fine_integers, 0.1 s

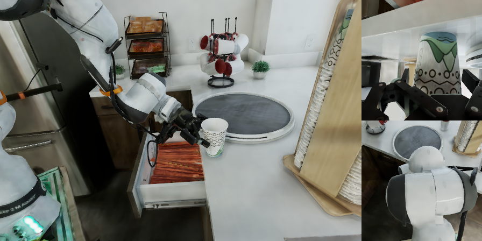R 583 -206 61, 38 -82 -42, 90 43 -4, 88. Camera 197 -593 459, 47 73 -50, 81 -58 -7
58319,-20596,6118,10894,17824,-7433,8840

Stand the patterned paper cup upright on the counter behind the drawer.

60602,-19606,5991,10666,17646,-6945,8807
